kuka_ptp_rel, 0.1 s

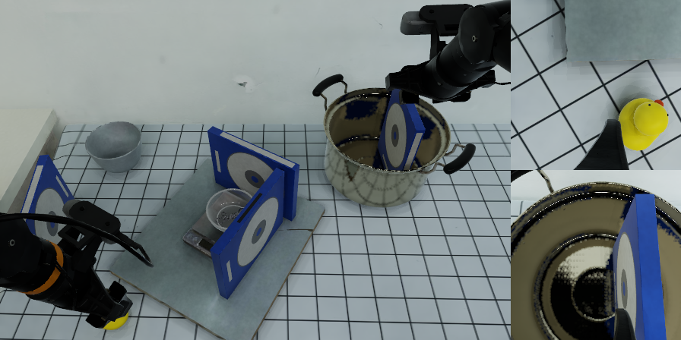R joints 6 114 -98 -6 45 11, 519 -245 215, 57 1 -82, 2 -100 0, 44. L joints -11 83 -34 -12 30 30, 253 228 88, 24 -18 -95, -53 -85 2, 65. Camera 4 0 620, 67 2 -75, 0 -100 -3

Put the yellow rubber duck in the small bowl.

R: GRIP(44.4)
L: PTP_REL {A1 0.04, A2 -0.28, A3 0.70, A4 0.44, A5 -0.37, A6 -0.73}
L: GRIP(66.5)
